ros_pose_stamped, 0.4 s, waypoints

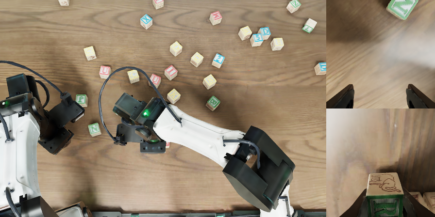R 230 69 37, 2 2 -100, 100 -1 2, 28. L 225 314 104, 5 -6 -100, -65 -76 1, 51. Camera 35 63 900, 32 -3 -95, -1 -100 3
right_pose: {position: {x: 0.2298, y: 0.0695, z: 0.0366}, orientation: {x: -0.709, y: -0.705, z: -0.013, w: 0.002}}
right_gripper: {position: 0.0283}
left_pose: {position: {x: 0.2246, y: 0.3136, z: 0.1042}, orientation: {x: 0.938, y: -0.344, z: 0.032, w: 0.019}}
left_gripper: {position: 0.0506}

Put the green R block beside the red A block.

right_pose: {position: {x: 0.2288, y: 0.0640, z: 0.0262}, orientation: {x: -0.709, y: -0.705, z: 0.004, w: -0.006}}
right_gripper: {position: 0.0141}
left_pose: {position: {x: 0.2240, y: 0.3144, z: 0.1041}, orientation: {x: 0.938, y: -0.344, z: 0.031, w: 0.017}}
left_gripper: {position: 0.0507}
